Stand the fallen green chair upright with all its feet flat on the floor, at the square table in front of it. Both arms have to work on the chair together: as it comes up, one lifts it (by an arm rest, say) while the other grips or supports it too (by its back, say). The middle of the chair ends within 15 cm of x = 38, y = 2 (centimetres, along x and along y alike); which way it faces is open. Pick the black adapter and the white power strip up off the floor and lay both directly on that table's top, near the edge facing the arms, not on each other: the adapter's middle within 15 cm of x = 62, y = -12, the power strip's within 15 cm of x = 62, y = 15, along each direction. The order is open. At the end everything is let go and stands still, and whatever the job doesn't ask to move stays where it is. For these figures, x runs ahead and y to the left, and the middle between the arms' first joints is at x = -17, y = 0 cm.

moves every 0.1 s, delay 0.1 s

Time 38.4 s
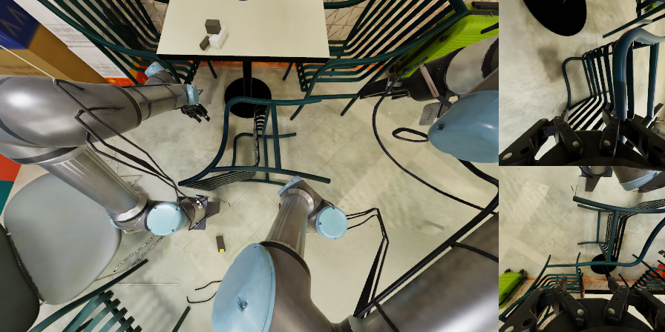C577 R591591324500589546400500500088 L436698364550582473581444481075

L535614508496496481500
L535620498496495480500
L536631487496495478500
L528604486497496483500
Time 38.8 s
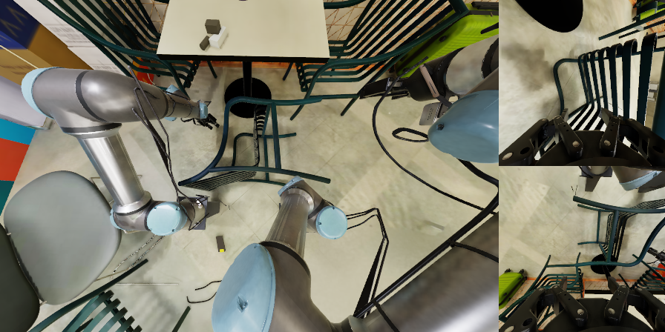C577 R591591324500589546400500500088 L445726366564572473571431485075

L527606476497495482500
L525604466497495482500
L525608456497494481500
L524606447497494481500
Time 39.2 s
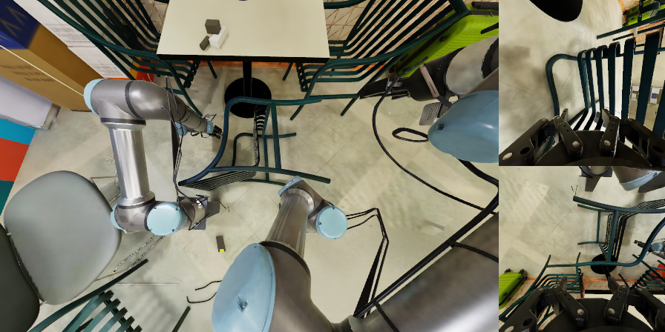C577 R591591324500589546400500500088 L451752360575560474560421490075

L521598441497494482500
L518586440497494484500
L515571443498495486500
L511555451498496489500
